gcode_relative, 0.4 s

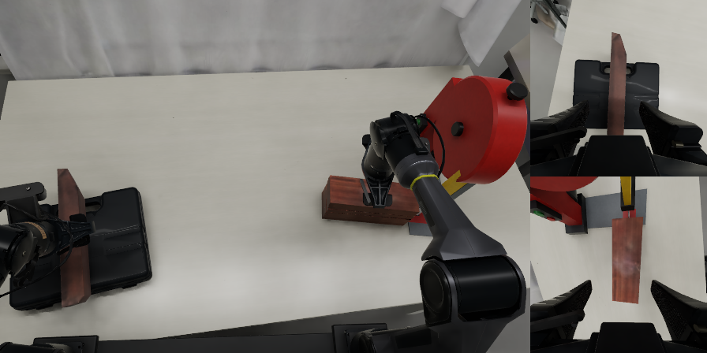R 331 -326 175, 13 -22 -97, -98 10 -15, 99. L 217 297 169, 37 10 -92, 22 -98 -1, 84. Camera -9 -7 869, 44 -11 -89, -5 -99 10

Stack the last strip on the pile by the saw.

T1 G91 G1 X0.2 Y-0.4 Z-0.2 A0.0 B0.2 C0.0 S99.4
T2 G91 G1 X0.0 Y0.0 Z0.0 A0.0 B0.0 C0.0 S85.3
